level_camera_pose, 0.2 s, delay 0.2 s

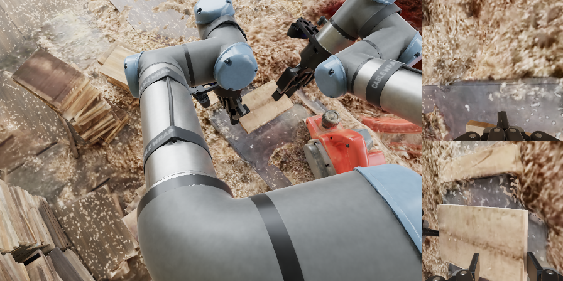R 185 752 426, -49 82 -31, 69 57 43, 53. L 59 762 357, 18 94 -30, -50 35 79, 0. Camera 811, 0 93 37, 100 0 0
R546688357451582469569557543053 L515690339518594470450535579000

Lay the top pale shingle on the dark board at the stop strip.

R547694356452582469569558544052 L517696339519593470450536579000
